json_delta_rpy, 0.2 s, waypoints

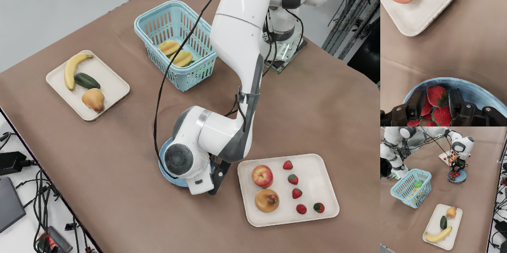R 571 199 31, -37 -6 -92, 87 31 -38, 36. Camera 839 410 966, -31 -34 -89, -74 67 0

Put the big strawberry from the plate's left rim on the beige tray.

{"arm": {"position": {"x": 1.5, "y": 1.6, "z": 1.7}, "rotation": {"roll": 0.4, "pitch": 0.1, "yaw": -0.1}}}
